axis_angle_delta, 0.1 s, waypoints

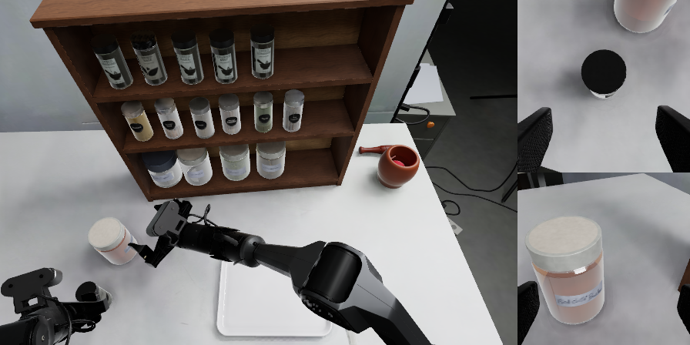R 347 251 115, 38 87 -31, 91 -41 -4, 99. L 169 359 142, 48 14 -87, 27 -96 -1, 74. Camera 9 -3 778, 58 -2 -81, -6 -100 -2

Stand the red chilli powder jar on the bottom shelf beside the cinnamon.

right position: -1.3 1.0 -1.3; rotation: 0.63 -0.36 0.69 3.8; gripper: 10.0
left position: 0.0 0.0 0.0; rotation: -0.66 0.75 -0.02 0.6; gripper: 7.4
